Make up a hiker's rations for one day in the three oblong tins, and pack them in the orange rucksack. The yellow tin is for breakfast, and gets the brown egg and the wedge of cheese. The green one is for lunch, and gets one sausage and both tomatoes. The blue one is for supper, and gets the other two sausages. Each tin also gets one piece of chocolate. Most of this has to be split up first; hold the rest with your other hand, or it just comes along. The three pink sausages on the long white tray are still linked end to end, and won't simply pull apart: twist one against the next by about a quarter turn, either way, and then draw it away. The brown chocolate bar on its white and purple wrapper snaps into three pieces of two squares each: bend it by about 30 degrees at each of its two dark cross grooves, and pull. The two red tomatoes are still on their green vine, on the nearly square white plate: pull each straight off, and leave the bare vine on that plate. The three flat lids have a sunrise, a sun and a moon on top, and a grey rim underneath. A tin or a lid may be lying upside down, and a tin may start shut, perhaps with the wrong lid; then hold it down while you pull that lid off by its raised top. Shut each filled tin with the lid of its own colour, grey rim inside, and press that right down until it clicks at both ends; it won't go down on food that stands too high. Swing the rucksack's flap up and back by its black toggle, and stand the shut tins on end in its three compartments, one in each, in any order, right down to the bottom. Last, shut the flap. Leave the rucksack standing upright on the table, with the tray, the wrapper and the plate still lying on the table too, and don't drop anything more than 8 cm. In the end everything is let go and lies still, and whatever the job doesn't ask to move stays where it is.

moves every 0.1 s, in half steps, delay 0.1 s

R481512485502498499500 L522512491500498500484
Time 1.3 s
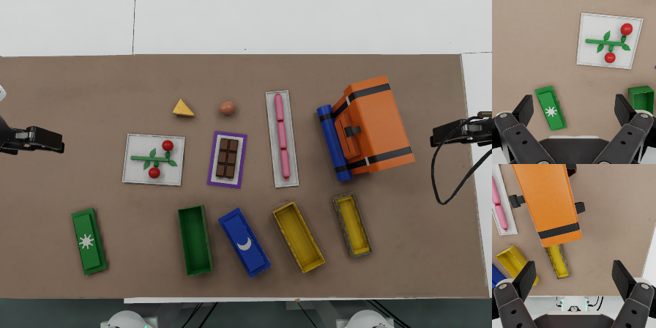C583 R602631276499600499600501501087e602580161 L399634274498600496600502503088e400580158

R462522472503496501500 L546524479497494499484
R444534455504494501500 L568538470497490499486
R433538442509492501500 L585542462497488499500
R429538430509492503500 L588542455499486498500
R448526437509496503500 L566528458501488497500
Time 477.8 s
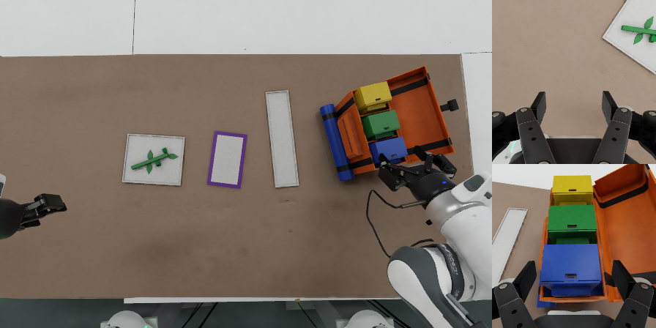C583 R595666279484567573598502520086e614578134 L391655241500600500588500548064e395579121

R545462490475546519500
R545470511473548519500
R546478525472550517500
R546484538472550517500
R548490543469550516500
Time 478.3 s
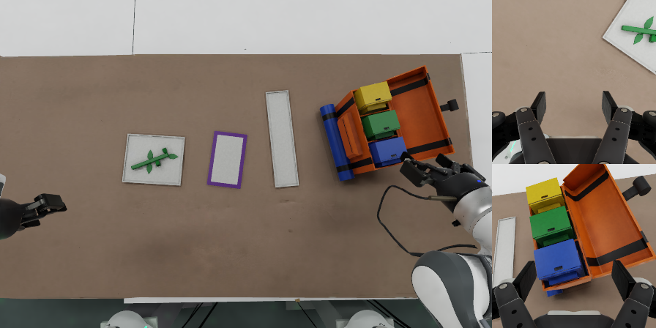C583 R603656276493576565599514493086e605578125 L391655241500600500588500548064e395579121

R547498554469550516500
R548504564469550516500
R548510571469550516500
R547514573468550517500
R547516575467550515500
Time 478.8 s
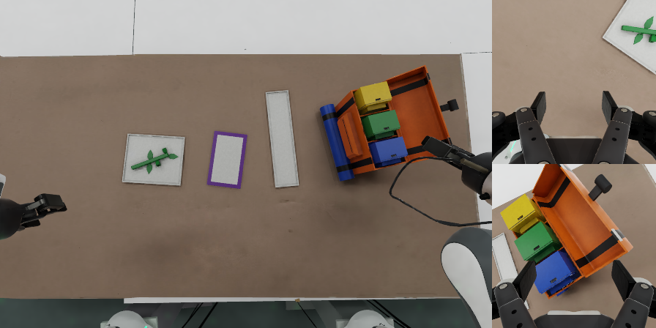C583 R611650280500586551591521464086e602577131 L391655241500600500588500548064e395579121

R548514577467550515500
R547516580469550514500
R547518580469550514500
R547522580469552514500
R545524582469552514500
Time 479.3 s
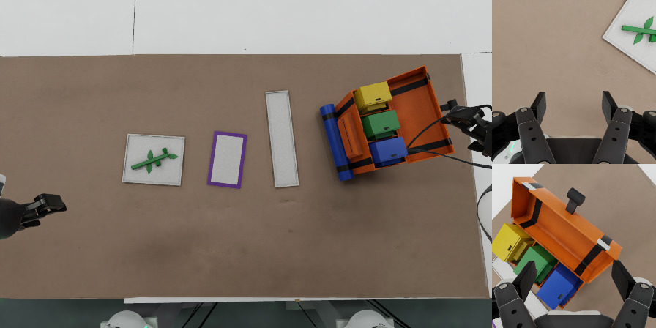C583 R618647287502594534574521437086e603577147 L391655241500600500588500548064e395579121

R545528582469550514500
R548532583469550514500
R548538583469550516500
R546542584470550518500
R532542572477538514500
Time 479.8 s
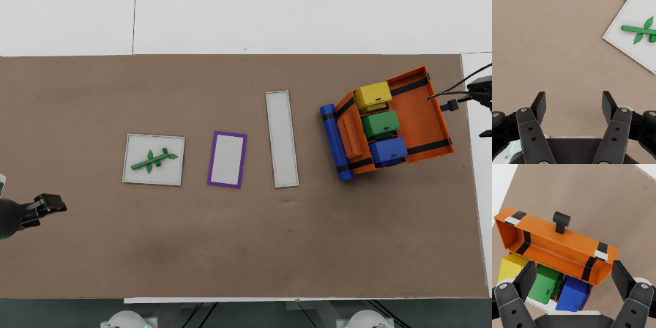C583 R625646295501599516552513415086e607582166 L391655241500600500588500548064e395579121

R522550569480534515500
R513554561482532514500
R510554556484530516500
R510552549488526514500
R508552546489524512500
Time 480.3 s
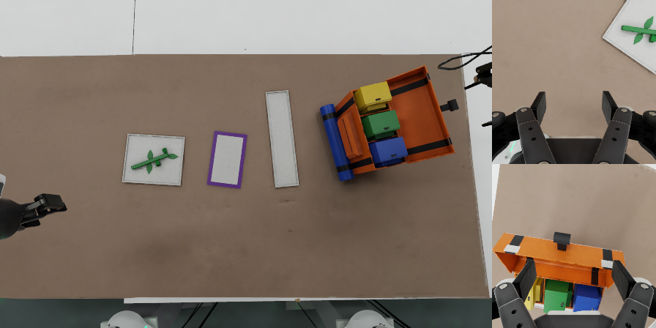C583 R630649301498600505536505407086e610589181 L391655241500600500588500548064e395579121

R507552540489522512500
R503552537491520511500
R503554537491520511500
R503556535491518511500
R502550531492516509500
